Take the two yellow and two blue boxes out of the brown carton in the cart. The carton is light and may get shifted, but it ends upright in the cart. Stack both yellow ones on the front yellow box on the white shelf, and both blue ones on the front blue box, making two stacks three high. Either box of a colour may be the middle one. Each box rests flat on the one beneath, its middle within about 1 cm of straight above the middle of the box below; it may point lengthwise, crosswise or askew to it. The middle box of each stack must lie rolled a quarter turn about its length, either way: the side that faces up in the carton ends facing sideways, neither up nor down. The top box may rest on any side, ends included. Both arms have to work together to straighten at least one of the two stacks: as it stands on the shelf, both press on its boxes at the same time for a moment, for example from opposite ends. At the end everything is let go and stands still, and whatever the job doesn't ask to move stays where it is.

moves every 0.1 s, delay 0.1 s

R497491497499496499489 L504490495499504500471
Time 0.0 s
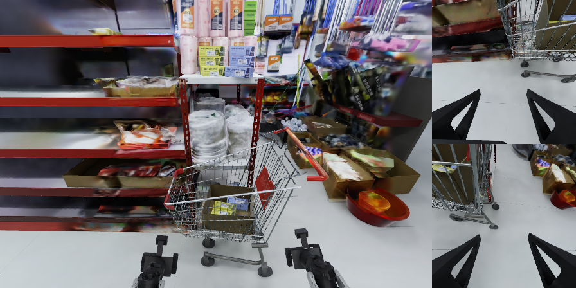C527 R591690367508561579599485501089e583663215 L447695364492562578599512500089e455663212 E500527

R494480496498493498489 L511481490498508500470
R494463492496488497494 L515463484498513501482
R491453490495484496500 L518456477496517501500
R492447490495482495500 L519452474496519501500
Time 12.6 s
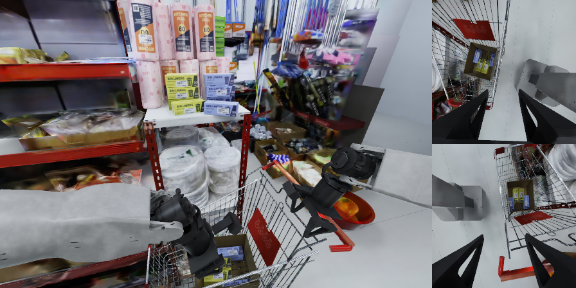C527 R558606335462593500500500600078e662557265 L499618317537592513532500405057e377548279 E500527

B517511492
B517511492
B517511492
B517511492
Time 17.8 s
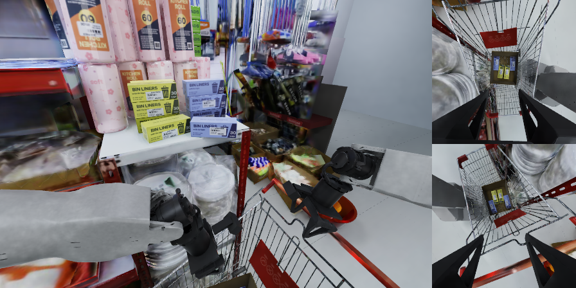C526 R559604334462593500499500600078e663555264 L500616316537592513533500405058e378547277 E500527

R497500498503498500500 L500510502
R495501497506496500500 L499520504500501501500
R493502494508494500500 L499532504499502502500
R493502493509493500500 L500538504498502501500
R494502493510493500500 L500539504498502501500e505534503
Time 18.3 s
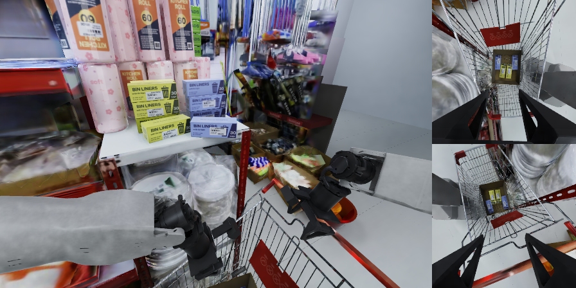C526 R557605333462593505493492599078e663555264 L499623318535593514531503405058e378551278 E500527

R494503493510493500500 L500539504498502502500e504537501
R493503493510493500500e504508491 L499541503498502502500e505536501
R493503493510493500500e503509491 L498545503498502502500
R493506491509493501500 L499544501497502502500
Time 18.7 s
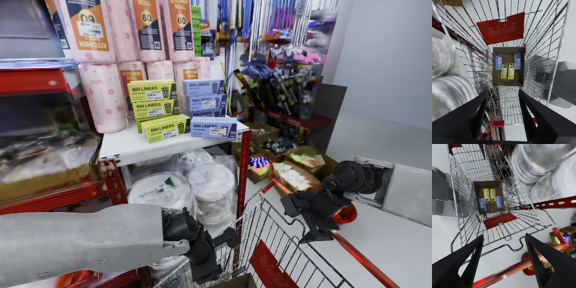C526 R554605332462591516484476596078e664557261 L499638321534593513528503404058e380562279 E500527

R494507490509492500500 L500539504498502502500e508530501
R494503493510493500500 L502534508e508533499
R494503493510493500500 L501540506499501501500e508535497
R493503493509493500500 L496551500496502503500
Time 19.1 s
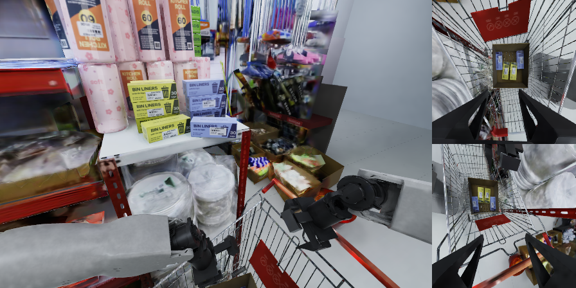C526 R551607329459588525475462589078e666559258 L499650325533594512526504403058e383571281 E500527

R493504492509493500500 L499546499497502502500
R493503493510493500500 L502536505499502501500e510526499
R494503492510492500500 L503532510500502501500e510530497
R494503492510493500500e503508490 L500540505e511531496
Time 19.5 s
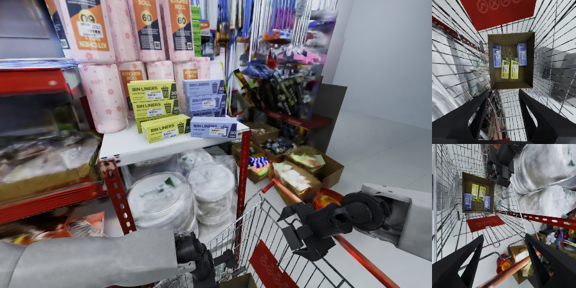C526 R548609327456583534465449578078e667560255 L498667329530595510523504403058e387581281 E500527

R493503493510493500500e503509491 L498548496497502502500
R492506491509493500500 L500542498497502502500
R493507489508493500500 L502535505499502502500e513525498
R493504492509493501500 L503532509e513529494
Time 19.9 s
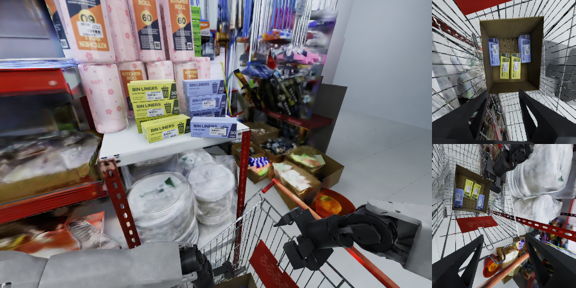C526 R545610325453578542458438567078e668563252 L496684329526596507520501402058e391591280 E500527

R493503493510492500500 L501539502499502500500
R494503492510493500500 L498547492497502502500
R493503492510493500500 L501541494e513527491
R493503492510492500500 L505534501e513530489
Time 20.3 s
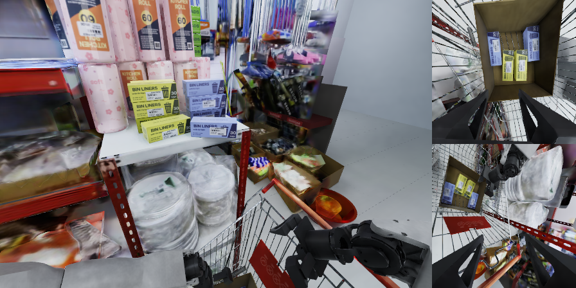C526 R543611323448570548452429552078e669564250 L495699330525597506518501402058e396599279 E500527

R493503492509493500500e501509492 L504534498499501499500
R493503492509493500500e501510491 L499543488
R492506490510492500500 L501540489e513526487
R493509489508493500500 L504532495e513527485
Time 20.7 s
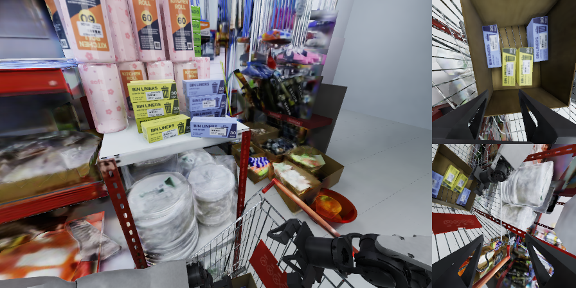C526 R540612321443562553448422534078e669567247 L496713330525597505517501401058e401608276 E500527

R494506490507494500500 L504533493
R494501494508494500500 L502534487
R495500495507494500500 L502528490
R496501495506496500500 L503520495e510516490
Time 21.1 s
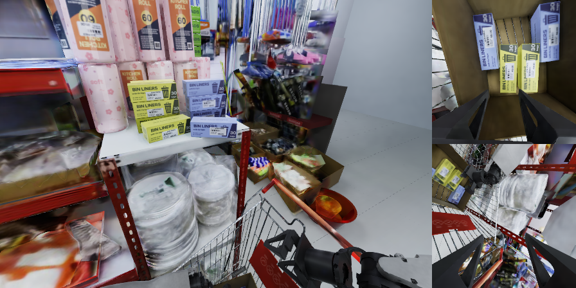C526 R537613319438557555445419522078e669568245 L496725327525597504517499401058e405616273 E500527

R497502495503497500500 L502512499e507514489
R495502494506495500500 L502507496
R493502494509493500500e500508493 L501504493
R494504493508494500500e500509492 L501501497
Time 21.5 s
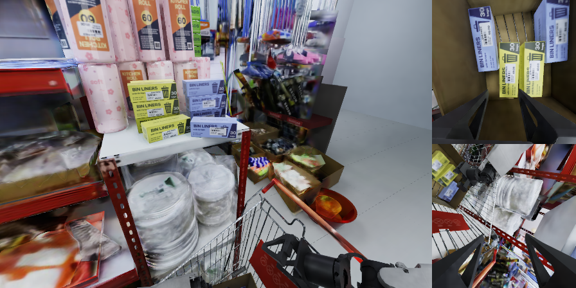C526 R536614317435552556444418512078e670569244 L496728328525597505517501402058e407619271 E500527

R496506493504496500500
R497507492504496500500
R496503494506495500500
R495501495508495500500
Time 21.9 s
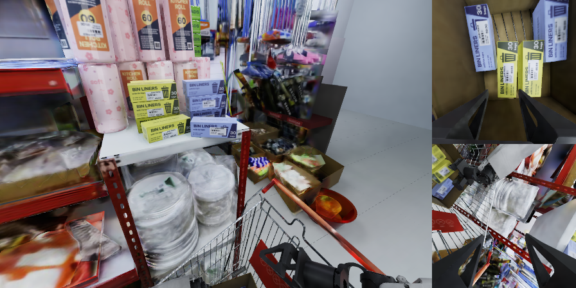C526 R533615315431546556444417499078e670572242 L497728327525597505517500401058e407620270 E500527

R495502495507495500500 Le501504495
R497502497503497500500 Le501503495
L500501498
L499501497
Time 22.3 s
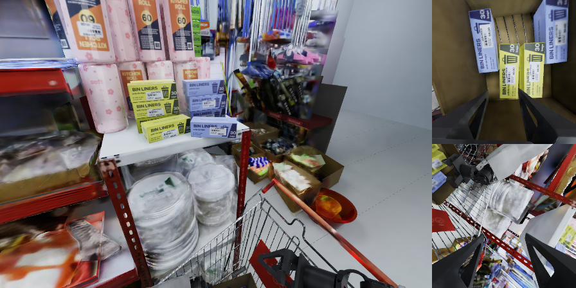C526 R532616314429542556444417491078e670573242 L497728327526597505517500401058e407620270 E500527

L500498501
L500497503
L500497501
hold
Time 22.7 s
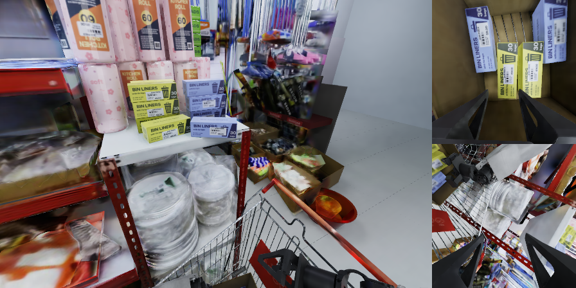C526 R532616314429543556444418491078e670573242 L497728327526596505517500401058e407621269 E500527

hold
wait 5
L501503499
L502507498
L503514496500500501500
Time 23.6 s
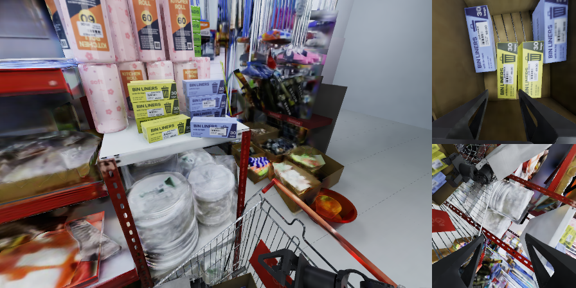C526 R532616314429543556444418492078e670573242 L497729327525597505517500401058e407621269 E500527

L505519494
L506517496
L504514496
L501513499
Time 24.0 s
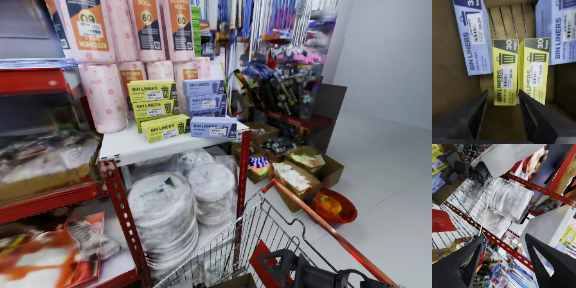C526 R532616314429543556444418492078e670573242 L498735326525597504517500402058e411624269 E500527

L500513501e508508494
L501517499e510510493
L502521496
L502514497500500500471
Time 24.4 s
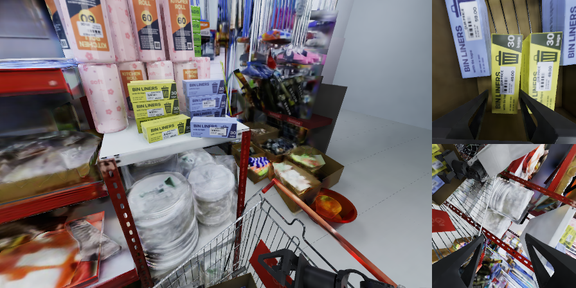C526 R532616314429543556444418492078e670573242 L497742326524597505518500402058e414627267 E500527

L503504499501500500471
L502499500501500500483
L502499499500500500487
L502499500500500499487
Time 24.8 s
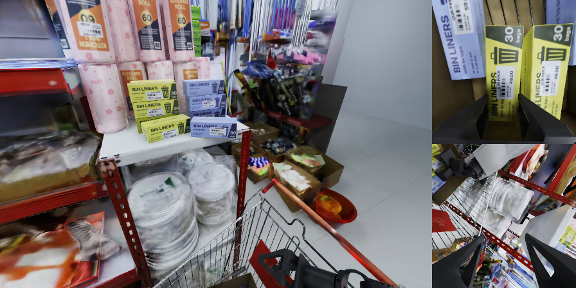C526 R532616314429543556444418492078e670573242 L497744326524597505518501402043e415628267 E500527

L502499499500500499487
L501490499
L501481499
L501464501
L497454504
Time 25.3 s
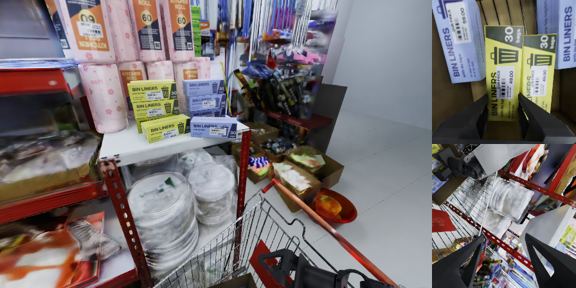C526 R532616314429543556444418492078e670573242 L500740324524597505517501401043e413627266 E500527

L497443506
L498440506
L498439506
L498439507501499498490
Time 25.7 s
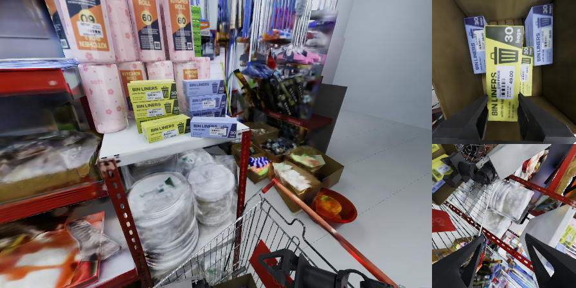C526 R532616314429543556444418492078e670573242 L500718324525597504517500401043e403619267 E500527

L499439507501499495490
L500440507501498492490
L500441506501497491490
L501442506502496490490
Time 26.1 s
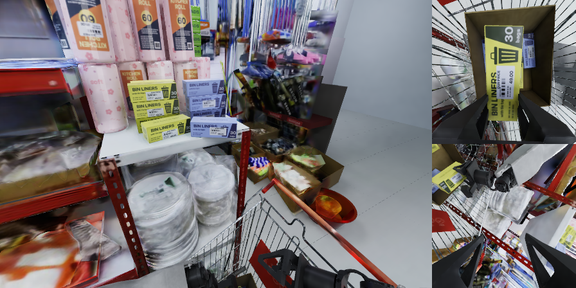C526 R532616314429543556444418492078e670573242 L501695326534594506520499402043e395612266 E500527

L502442505502496488490
L503442505501496487490
L502445503501497487490
L504446502501497487490
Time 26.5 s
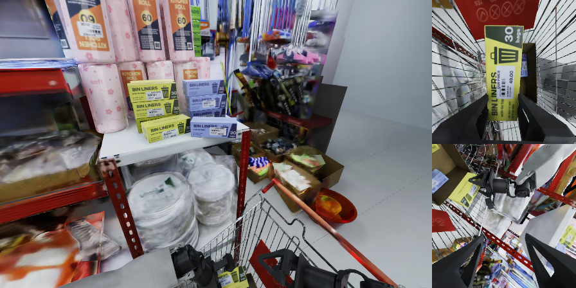C526 R532616314429543556444418492078e670573242 L503672328549586510525497403043e388608262 E500527

L505445502501496486490
L505443503501496486490
L504444502501497487490e485484493
L504445502502497487490e487484495
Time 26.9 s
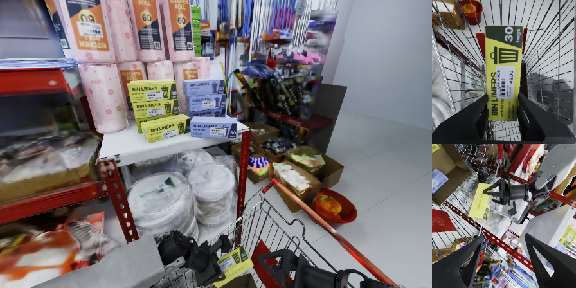C526 R532616314429543556444418492078e670573242 L506653329563577514529493404043e383604259 E500527

L504442505502496487490
L504439508503496486490
L503464503501498492490
L501490498
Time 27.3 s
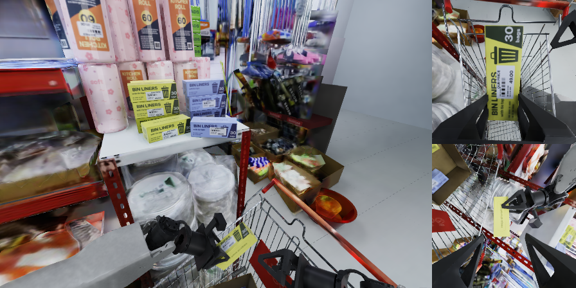C526 R532616314429543556444418492078e670573242 L508631331574564519532491406043e380600257 E500527

L500502497
hold
L499496502
L500497501
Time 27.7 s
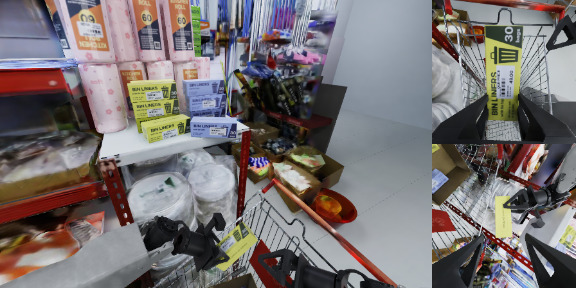C526 R532616314429543556444418492078e670573242 L508631330575564518532490406043e379600256 E500527

L500497501
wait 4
R495503507
R489506514501500499500
R481509522
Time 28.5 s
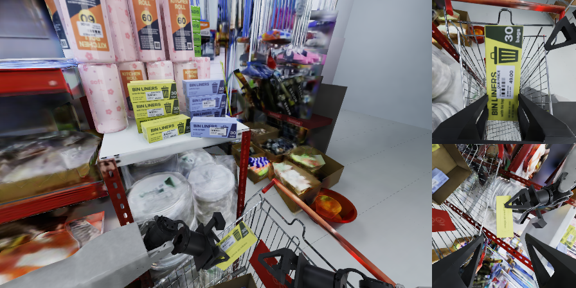C526 R532617316429543556443418492078e669574243 L508631330575564518532490406043e379600256 E500527

R474510524501498500500
R477509523 Le497491503
R478508524501499499500e481520527 Le496489503
R477509526e479521527 L499497501
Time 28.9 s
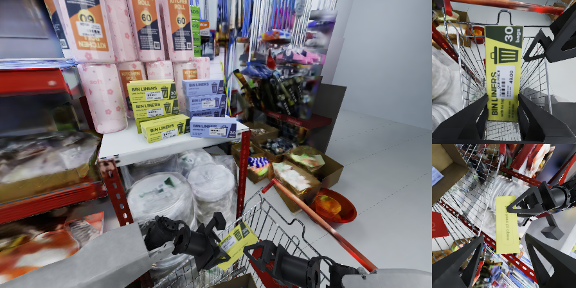C526 R524622325429544555443418491078e663580255 L508631330575564518532489406043e379599257 E500527

R481510518 L498497503
R485510510
R488503510 L501501498
R495502509500500499460 Le497492502
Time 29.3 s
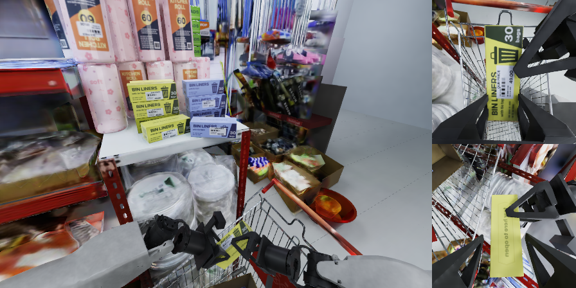C526 R518625332429544555442419490078e657586262 L508631330575564519532490406043e379598257 E500527

R498500504500500499460 Le497492502
R498497500500499500466 L499496502
R500498500500500500483 L499496503
R500498500500500500483
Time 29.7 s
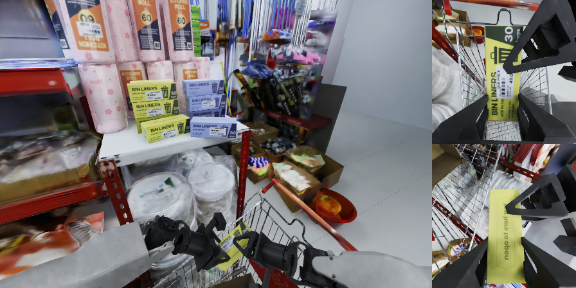C526 R517625334429544555442419490048e656586264 L508631330575564518532489406043e378597258 E500527

R500499499500500500483
hold
hold
L500499500500500500527
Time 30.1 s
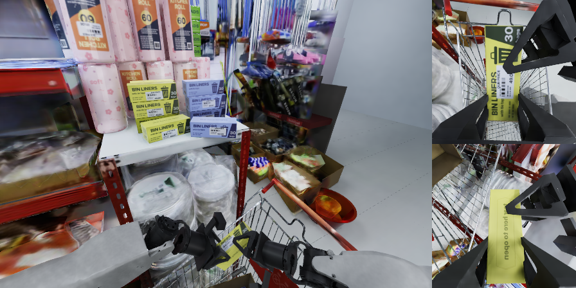C526 R517625334429544555442419490048e656586264 L508631330575564518532489406043e378597258 E500527

L500499500500500500527
L500499499500500500520
R499497501 L500501497
R499496502 L500502498
